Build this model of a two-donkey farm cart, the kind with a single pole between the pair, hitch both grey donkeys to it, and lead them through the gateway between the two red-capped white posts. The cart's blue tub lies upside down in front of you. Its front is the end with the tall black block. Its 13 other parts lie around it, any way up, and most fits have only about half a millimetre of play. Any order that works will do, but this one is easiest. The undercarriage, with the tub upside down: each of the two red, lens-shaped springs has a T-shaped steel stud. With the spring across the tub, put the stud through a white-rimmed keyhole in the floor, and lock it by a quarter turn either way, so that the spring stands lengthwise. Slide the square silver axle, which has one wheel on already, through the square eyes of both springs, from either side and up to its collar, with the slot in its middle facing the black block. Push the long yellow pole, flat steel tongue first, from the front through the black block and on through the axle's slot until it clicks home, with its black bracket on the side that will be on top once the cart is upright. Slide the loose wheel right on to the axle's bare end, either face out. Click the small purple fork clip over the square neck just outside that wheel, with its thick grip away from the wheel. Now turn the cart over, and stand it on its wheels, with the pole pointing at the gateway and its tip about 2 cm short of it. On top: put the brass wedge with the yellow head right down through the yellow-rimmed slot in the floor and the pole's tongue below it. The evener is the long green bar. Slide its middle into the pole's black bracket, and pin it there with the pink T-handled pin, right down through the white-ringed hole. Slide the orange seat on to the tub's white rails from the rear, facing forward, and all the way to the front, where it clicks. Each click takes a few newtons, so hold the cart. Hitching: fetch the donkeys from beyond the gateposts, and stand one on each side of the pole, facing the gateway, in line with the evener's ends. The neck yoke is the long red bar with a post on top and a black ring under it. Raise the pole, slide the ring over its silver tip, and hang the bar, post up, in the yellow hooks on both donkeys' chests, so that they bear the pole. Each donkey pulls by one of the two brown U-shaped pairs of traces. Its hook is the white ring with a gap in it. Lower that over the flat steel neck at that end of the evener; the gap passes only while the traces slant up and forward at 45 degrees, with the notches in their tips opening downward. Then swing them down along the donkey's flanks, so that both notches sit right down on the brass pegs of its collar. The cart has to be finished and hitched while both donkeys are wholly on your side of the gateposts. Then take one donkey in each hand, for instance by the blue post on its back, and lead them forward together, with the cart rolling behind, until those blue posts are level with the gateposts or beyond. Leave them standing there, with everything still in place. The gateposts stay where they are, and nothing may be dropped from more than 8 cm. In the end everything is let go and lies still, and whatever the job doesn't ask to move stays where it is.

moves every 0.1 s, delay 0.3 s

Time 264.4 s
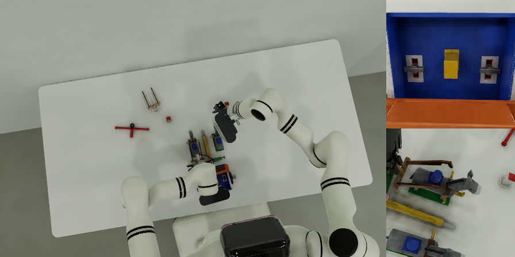C581 R518821312464593510449472581026e589746272 L501836269494597522403499474008e458741239

L500500503488498497493
L502501502489499497493
L502501501490500497493
L502500500492499498493
L503500499494499499493
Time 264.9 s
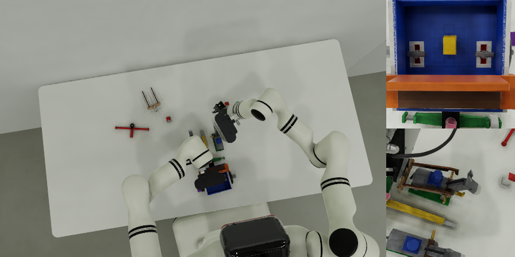C581 R518821312464593510449472581026e589746272 L500837271500600500404500474008e461740241

L503500499495500499493
L503500500495500498493
L502500500497500499493
L502499499
L502499499
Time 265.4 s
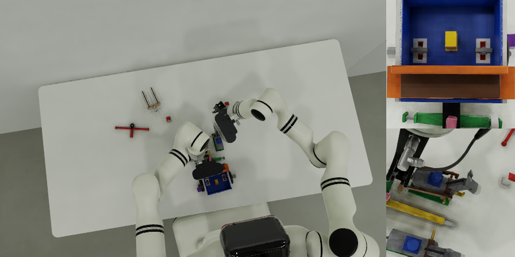C581 R518821312464593510449472581026e589746272 L500837272503599488404500473008e468740242

hold
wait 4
L501500499500500500514
L501500500500500500511
L500500500500500500508
hold
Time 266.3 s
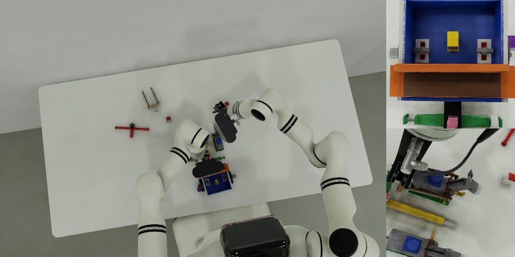C581 R518821312464593510449472581026e589746272 L500837272503599486404499473009e470740242

hold
hold
L499490500
L500480500
L499477501
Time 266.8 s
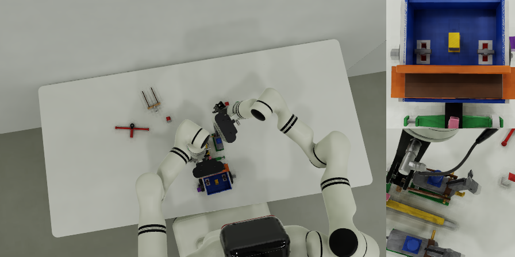C581 R518821312464593510449472581026e589746272 L500837272503599486404500473018e470739243

L499478502
R508493490 L487486510504500502500
R516485479 L476493519508499504500
R522483476501499501500 L469498522510498505500
R516489486 L479499515507498503500
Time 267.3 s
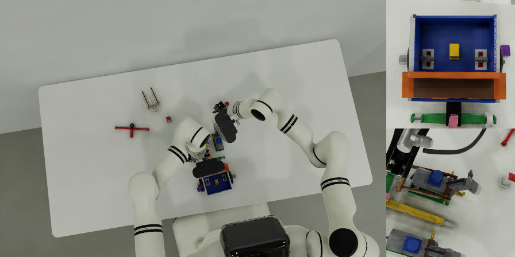C581 R518820311464593510450472582026e590746272 L500828272503599487404500473018e466735243

R513494489499502505500 L478498515507498503500
R511494487498503511500 L473497519510498504500
R514495484498503512500 L468496523511498505500
R512497487498504512500 L468496523511498505500
R509498489497504513500 L468496523511498505500
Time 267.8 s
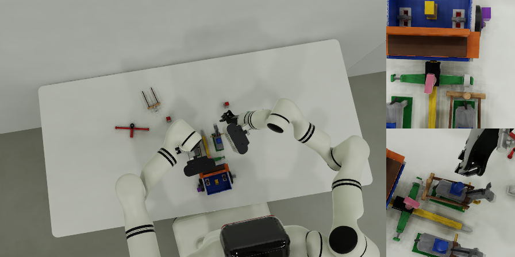C581 R524814302458590510452469582026e603749269 L489827281497600501405498470018e458733242

R509499490497504513500 L468497522511498504500
R509499489497503513500 L470498525511498504500
R509499489496503514500 L472499527512498505500
R508499491496504512500 L477499524511498505500
R508499490496504513500 L483501526512498505500
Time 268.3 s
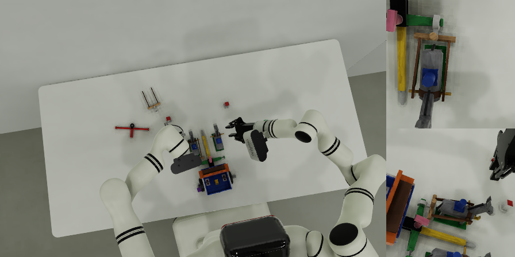C581 R528812296439579508464463585026e619757256 L473825293489597521406496466018e449731239

R507498487496503515500 L486503532513498505500
R508500490495503512500 L492504526510499504500
R507499490495503512500 L492504526511499503500e505516497
R507498489495502514500 L490504531513499504500e507519496
R508500489495502512500 L490505524510499504500
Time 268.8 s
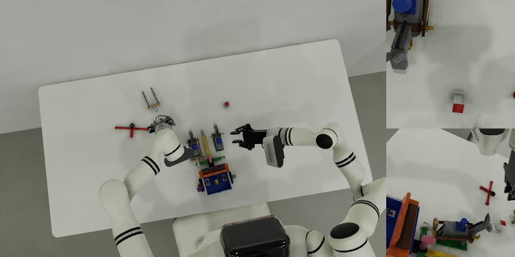C581 R532811290422563507476461589026e626763242 L463824307479589540408496461018e448733238

R507499490494502511500 L494505523510499503500
R506498490495502512500 L493504525511499503500
R506499491495502511500 L493504522509500503500
R504500494496501507500 L496504514506500502500
R505498493496501509500 L499503506
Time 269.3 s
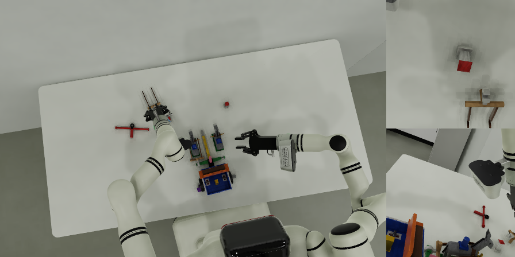C581 R535809285411545504486463592026e627768232 L457825321472577557410499457018e452740237

R506497490496501512500 L501502501
R507499489495501512500
R504499494497500507500
R503499496497500505500
R502498496498500506500
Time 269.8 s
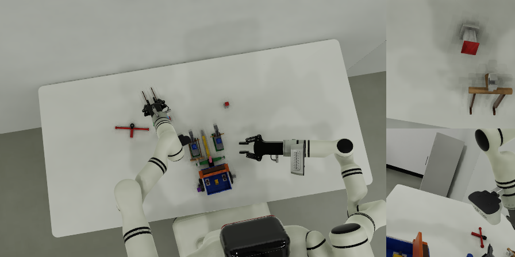C581 R538808281404528503493468594026e624771228 L456826326470572562410500456018e455743237

R503499494497500507500
R503498494497500507500
R503498495497500507500
R502499497498500505500
hold
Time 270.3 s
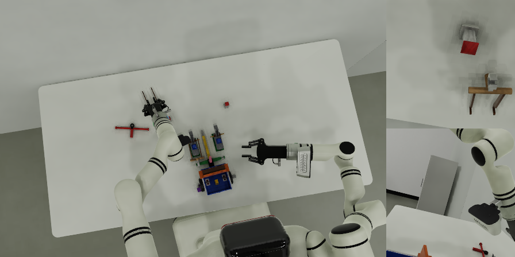C581 R540808278401517502497472596026e622772228 L456826326470572562410500456018e455743237

hold
hold
hold
L504512491
L508521483
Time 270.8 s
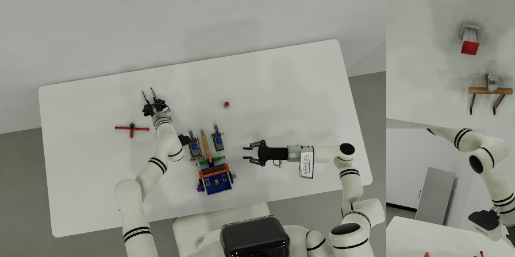C581 R540808277401511501498474597026e621772229 L456826326470572562410500457018e455744237

L509524481
L505520487
L503518490
L503516491
L503513493
L501508495
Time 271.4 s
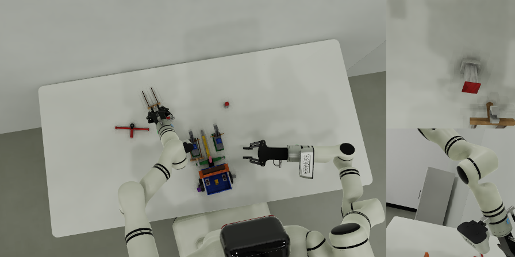C581 R540807277401511501498474597026e621772229 L459835321470572563410500457018e456748235

L499506500
L498506503
L499506504
L500506504
L500504503
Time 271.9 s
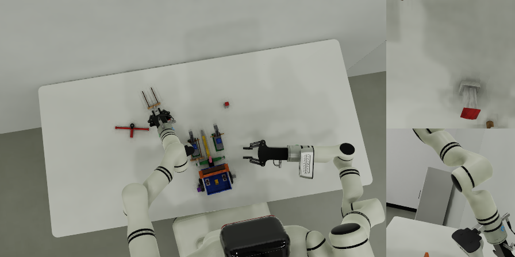C581 R540807277401511501498474597026e621772229 L459839319470572562410499457018e458751233

L500503503
L500504503
L500502502500500500482
L502501500500500500482
L501500500500500499491
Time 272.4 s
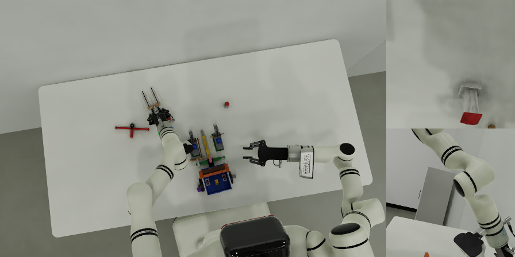C581 R540807277401511501498474597026e621772229 L458842321469572562410499457018e461752234

L500500500500499499493
L499500500500499500493
L499500499500499500493
hold
hold
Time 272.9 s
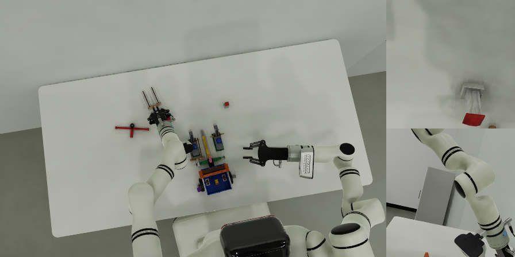C581 R540807277401511501498474597026e621772229 L458842321470572562410499457008e461753234

hold
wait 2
R492510502 L501486499500500498493
R483521505 L503471497500500497493
R486516503 L498475500
R494505501 L504483494501498491493
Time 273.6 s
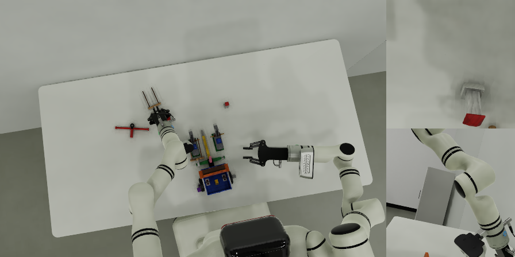C581 R540808277401511502499474596026e620773230 L459841321470572562410500457008e460752234

L518484488501498483493
L518483485500497481493
L514483484499496481493
L518484484498497481493
L518484484497497481493
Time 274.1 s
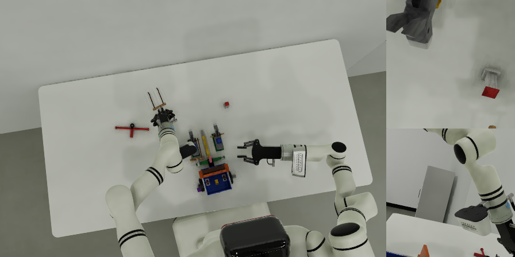C581 R536813278401511501499474597026e616773233 L466831318483576563412517455008e448746232

L519484484497497481493
L519484484497496481493e482500483
L519485484496496481493e485501484
L520486483494497481493
L520485483494497482493
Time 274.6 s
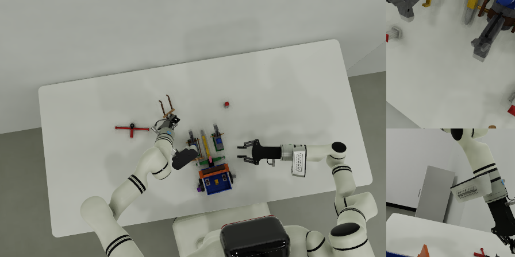C581 R536813278401511501499474597026e616773233 L476822310507580560426544449008e436742225

L521483484494496482493
L521484484493497482493
L521483485492497482493
L521484484491497482493
L521484484491497482493e496506490
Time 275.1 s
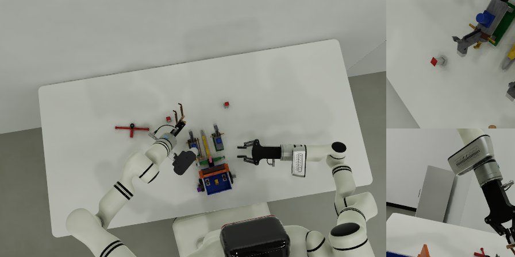C581 R536813278401511501498474597026e616773233 L487814302530579553447560440008e429741219

L520484484490497482493e498508491
L522486482489497483493
L523485482489497483493
L523484483489498483493
L523484483488499484493
